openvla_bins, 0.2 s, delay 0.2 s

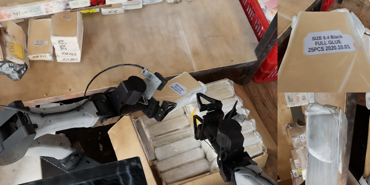R 190 48 975, -32 -65 69, 1 72 69, 98. L 79 13 995, 76 -14 64, 59 58 -57, 93. Camera 1261, 0 -44 -90

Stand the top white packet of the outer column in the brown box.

120 121 136 127 122 122 255 128 128 128 128 128 128 182
